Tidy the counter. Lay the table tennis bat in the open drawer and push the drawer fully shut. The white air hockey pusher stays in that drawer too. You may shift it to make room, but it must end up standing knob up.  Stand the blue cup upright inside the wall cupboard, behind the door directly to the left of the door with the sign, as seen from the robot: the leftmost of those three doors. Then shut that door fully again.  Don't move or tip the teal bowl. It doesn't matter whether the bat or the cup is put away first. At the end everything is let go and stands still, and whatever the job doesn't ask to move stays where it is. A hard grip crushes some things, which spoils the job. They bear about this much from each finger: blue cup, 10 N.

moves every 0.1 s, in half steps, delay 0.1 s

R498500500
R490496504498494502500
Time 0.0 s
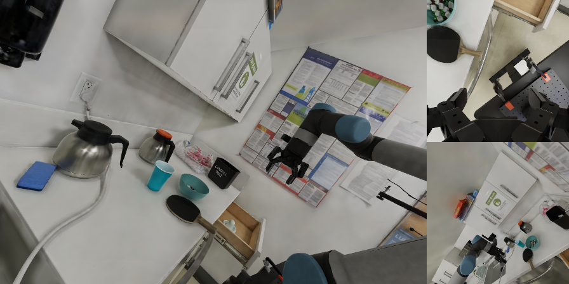C509 R583521410502600501600498497085

R481492505497488507500
R471488509496480511500
R461486511496474515500
R452482516495466517500
R443478520495462521500
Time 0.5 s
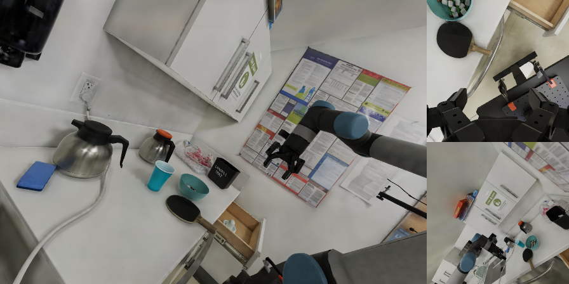C509 R576518412493600498599507512085

R435472523496458523500
R429468522498454527500
R423464525499450531500
R420460528501446532500
R416456531504446536500
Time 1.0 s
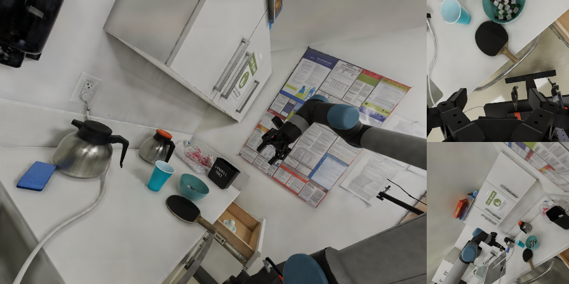C509 R560510418474596491584527547085

R414454531506444537500
R412452533509444539500
R413448535513444540500
R413444537515446542500
R415442537518448544500
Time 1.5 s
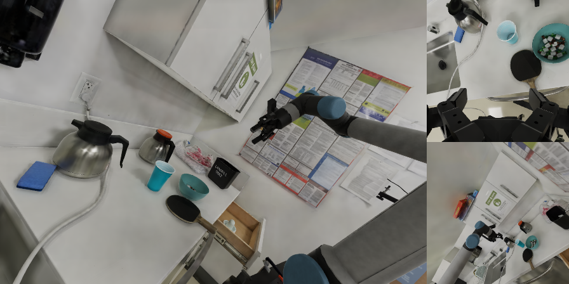C509 R541498426451585483545541579085

R417442539520450543500
R421442538522454543500
R425444537524456543500
R429444536526460542500
R433448536525464540500
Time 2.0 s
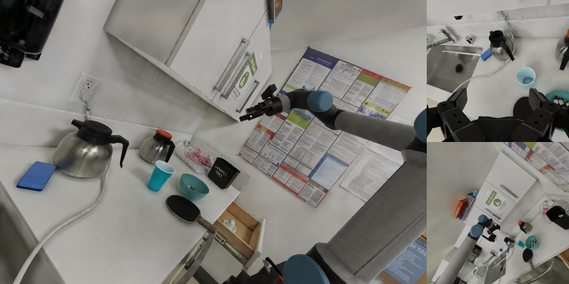C509 R523485435432569476500533595085

R441450534525468538500
R447454531522472535500
R454458530522476533500
R460464527519480529500
R468470524519484525500
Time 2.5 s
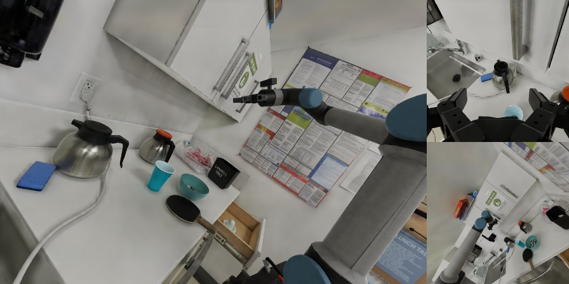C509 R511474442420553472473510596085

R473476519514488520500
R480484514511492514500
R487492508506494509500
R494498503
hold
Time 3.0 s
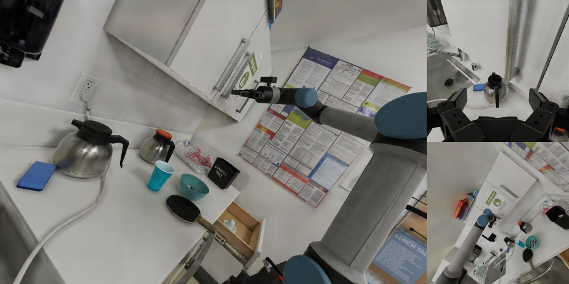C509 R507469445417547471466499594085

hold
R498504500
R498504500
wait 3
R489502496
R478502490
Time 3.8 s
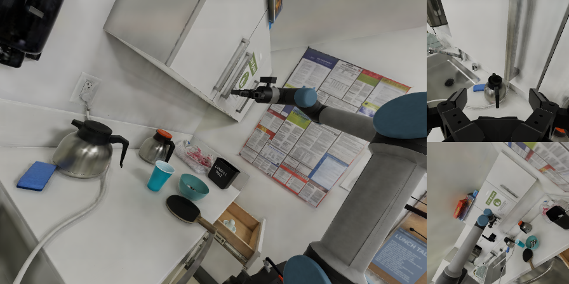C509 R507470445417547470466500594085

R469502487
R469502487
R471504487
R471504485
R469504487
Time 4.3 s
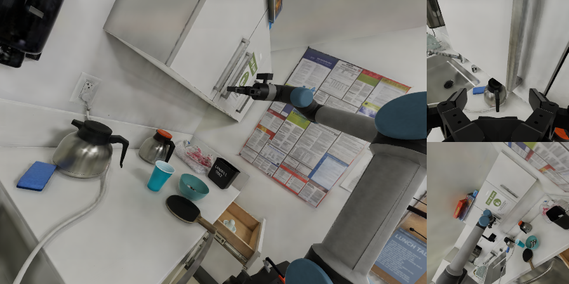C509 R500470442417547470466499594085

R469504487
R478506492
R482504487
R481504483
R478504477
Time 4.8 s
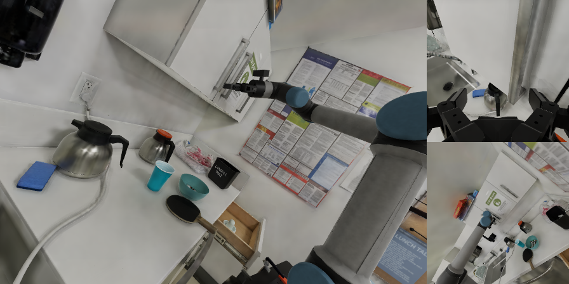C509 R495470439417547470466500594085

R485504482
R494502487
R507500485500506500500
R519500482500510500500
R527500477500514500500
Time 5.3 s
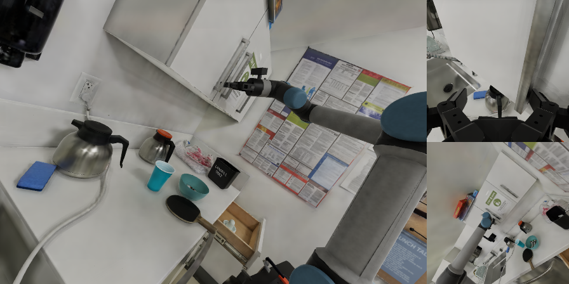C509 R494470436416546472469500595085

R529500479502514498500
R528498477502514498500
R528498477500514500500
R527498477500516500500
R527498477500516500500
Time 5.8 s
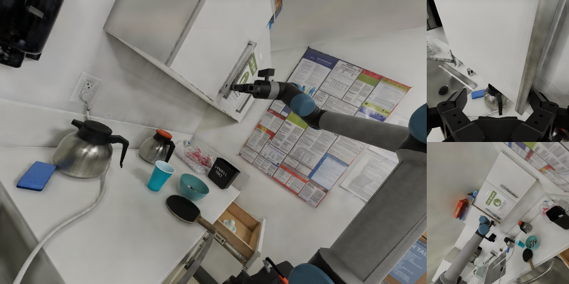C509 R499470431414547481479500598085

R518498487502510500500
R518500485500510500500
R519500482500510500500
R524500476500516500500
R524498476502514500500
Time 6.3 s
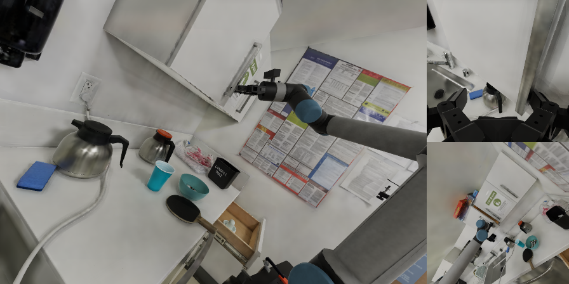C509 R503470427412547489488500599085

R524498476502516500500
R526498473500514500500
R517500483500510500500
R515500483500510500500
R515500481502512500500
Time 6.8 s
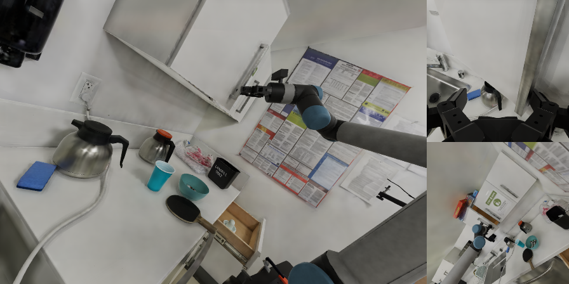C509 R507470422412547497497500600085

R522500472500516500500
R520500472500514500500
R520500472500514500500
R520500472502514500500
R515500479502510500500
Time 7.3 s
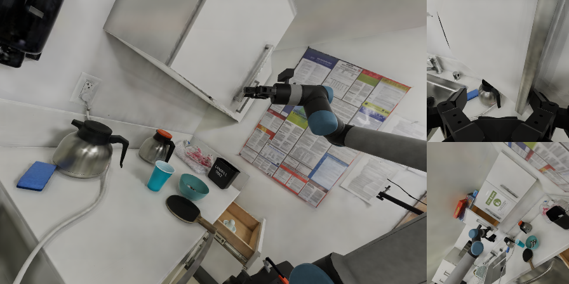C509 R512470417412547507508500600085

R513500480500510500500
R512500478500512500500
R515500469500514500500
R515500469500514500500
R515500467500514500500
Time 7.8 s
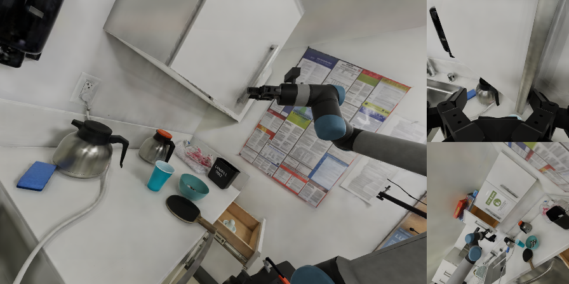C509 R514470411413547515517500598085

R517500469500516500500
R510500478502510500500
R508500478500510500500
R508500476500510500500
R513500467500514502500
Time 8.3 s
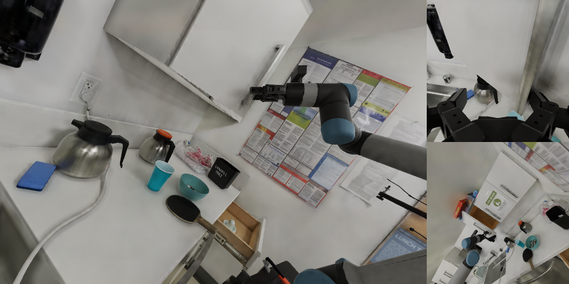C509 R517470406415547523527500596085

R513500467502514502500
R512502465502514500500
R513502467500514500500
R511502468500514500500
R509500468500516500500
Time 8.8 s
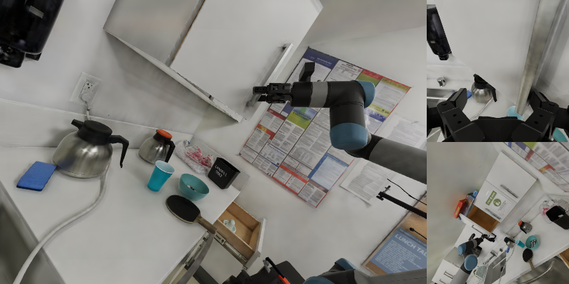C509 R519470399418547533537500593085

R506500466500516500500
R508500464500514500500
R508500466500514500500
R508500466500514500500
R505500479500510502500
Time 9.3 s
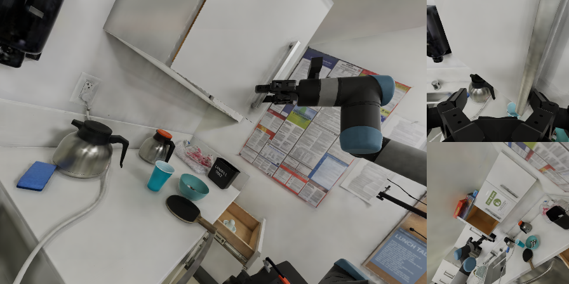C509 R520470392423547542547500588085

R504502477500510502500
R504502475500510500500
R504502467500514500500
R503500469500514500500
R502500467500516500500
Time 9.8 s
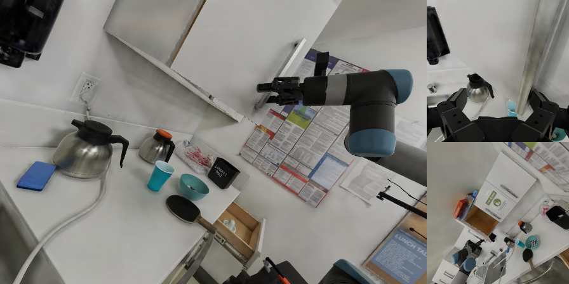C509 R521470386426547548555500584085

R502500467500516500500
R503500479502510500500
R501498482502508502500
R501498482500508500500
R500498478500510500500
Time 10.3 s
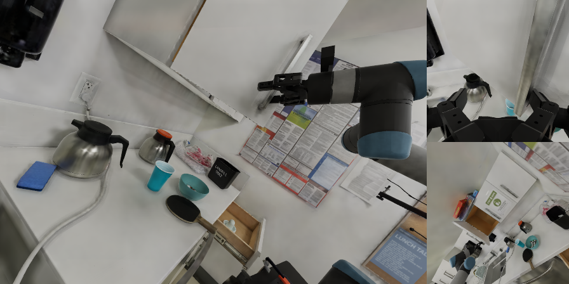C509 R521470380431547555562500578085

R500498486500508500500
R509494490
R517490493
R519490495
R515492493
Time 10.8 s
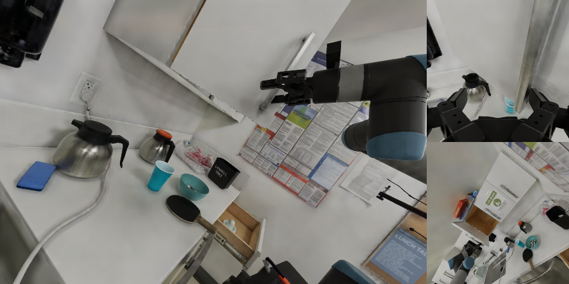C509 R523469377433547557564500576085

R513494492
R514492489
R515492491
R511492494
R515486491500500500490
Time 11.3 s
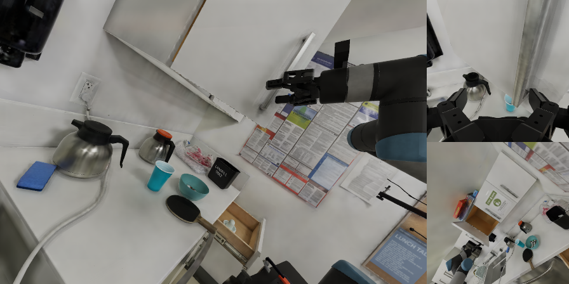C509 R525468376433547557564500576085

R516480489500500500490
R522474484500500502491
R522472484
R516480489
R510488496
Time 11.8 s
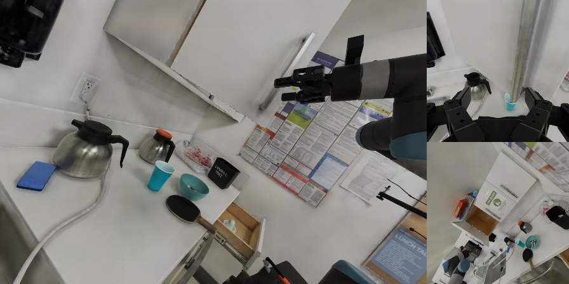C509 R529464373432547557564500577075

R502496500
R502496500
R502496500
R504496501
hold
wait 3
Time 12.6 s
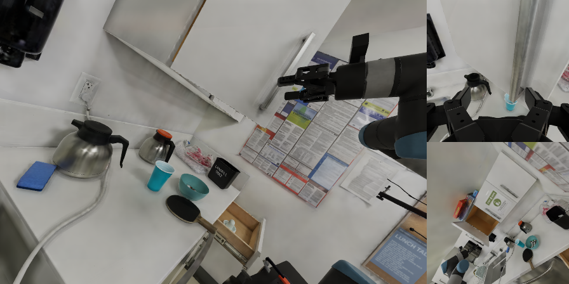C509 R529463373432547557564500577075

R500524498498504498500
R503582491489514494500
R513656482482528489500
R529706471482538487500
R548712463490540488500
R555678464496534490500
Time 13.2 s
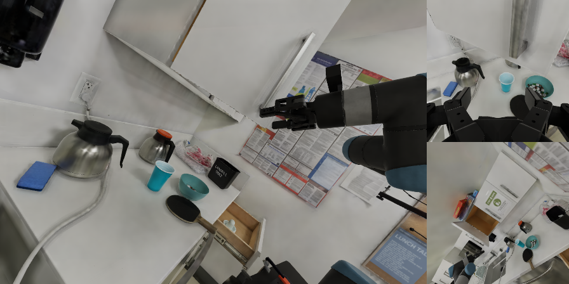C509 R534495368449557564579502561075

R545618476501522494500
R522556488502510498500
R508518497
R502504498
R500504500
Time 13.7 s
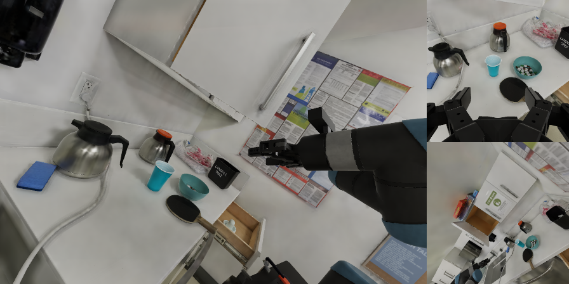C509 R539509365456557569585500553075

R500504500
R500504500
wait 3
R494504503
R479510510
R457520520498502500500
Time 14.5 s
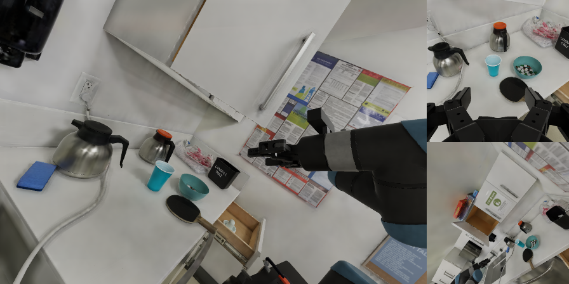C509 R538510366456558569585500553075

R432534532498504498500
R412546545
R397562560500504498500
R389578574498504498500
R387598586498506498500
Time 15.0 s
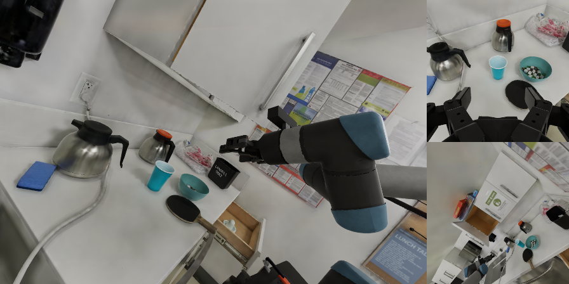C509 R519522376459559570586500551075

R391616596498506498500
R400634600498506500500
R412646604498506500500
R429656606498506500500
R447658603
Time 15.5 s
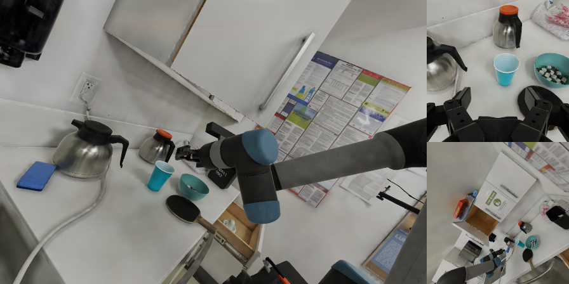C509 R498552398463560570588500547075

R463658594498504498500
R480650583
R490636571498504498500
R498614557
R503586540500504500500
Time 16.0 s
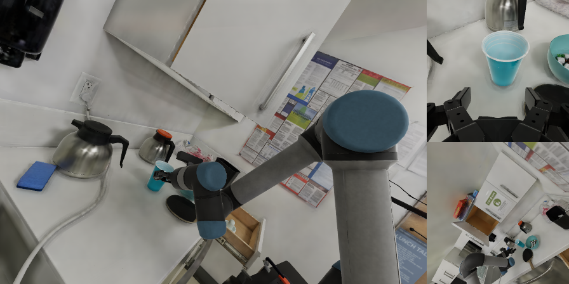C509 R493584416465562570590500545075

R504554526
R500524512
R499504506
hold
hold
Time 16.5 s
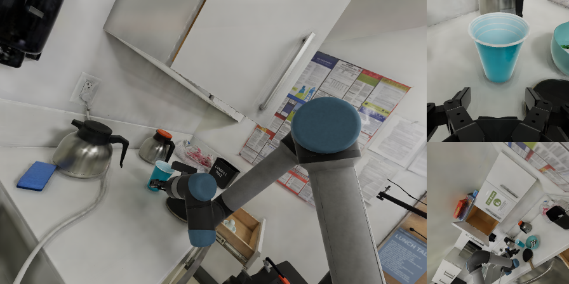C509 R494591419466562571590500544075

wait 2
R494500511500500500507
R490502522500500500507
R485502531500500500506
R485504531
R490504522
R492504522
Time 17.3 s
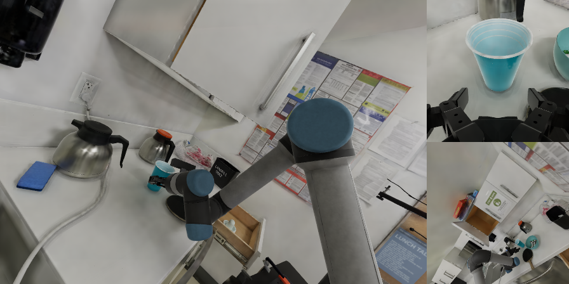C509 R491591424465561571590500544082

R490504524
R485504531
R485506531
R492506524
R492506522
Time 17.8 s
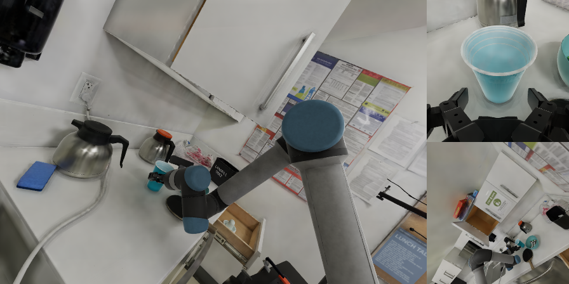C509 R489591430465561571590500544082

R490504524
R486502527
R488502524
R490504522
R491500520
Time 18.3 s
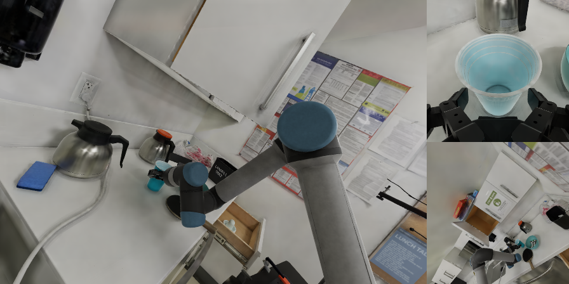C509 R486591435465561571590500544082

R493496517
R494492513
R494488513
R494484511
R494482511
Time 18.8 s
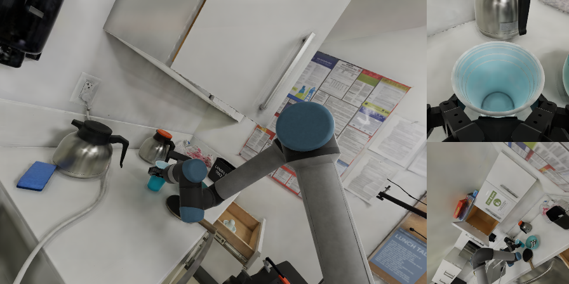C509 R485590438466562571590500544082

R495482509
R495480507
R497472505
R496464503
R498460502
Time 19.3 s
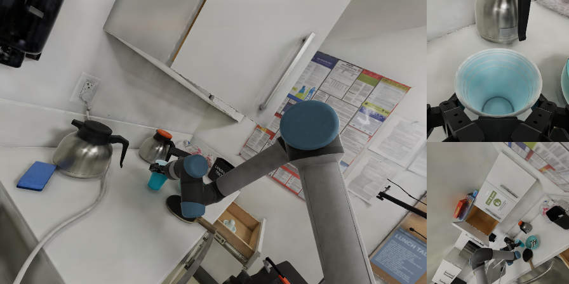C509 R484586439466562571590500544082

R500462500
R500462500
R500470500
R500482500
R502494500
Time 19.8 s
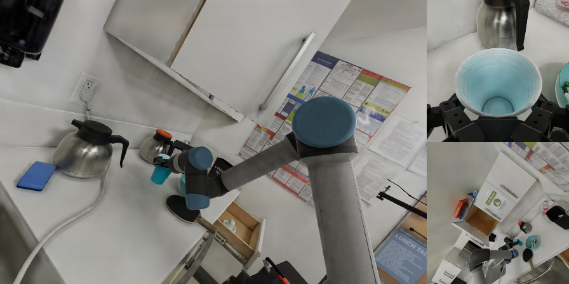C509 R484580440466562571590500544082

hold
hold
R500496500
R500496500
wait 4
R503494504500498498500
R506478513497494496500
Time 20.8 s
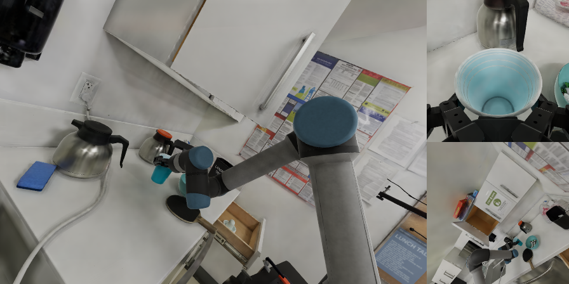C509 R484579440466562571590500544082

R517452528495486493500
R529426540490478491500
R542406546490470490500
R556388543488464492500
R569374535491460493500
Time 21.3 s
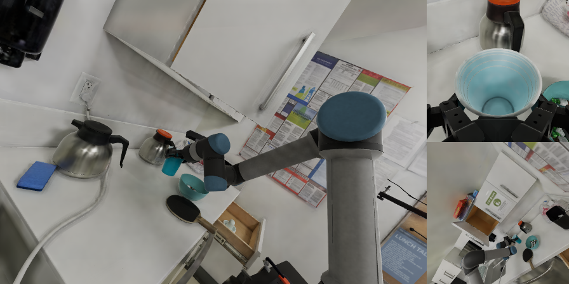C509 R491563448458568560580498559082

R581364523491456497500
R588360507496456501500
R592358490499456506500
R589364477502460510500
R581374466504462511500
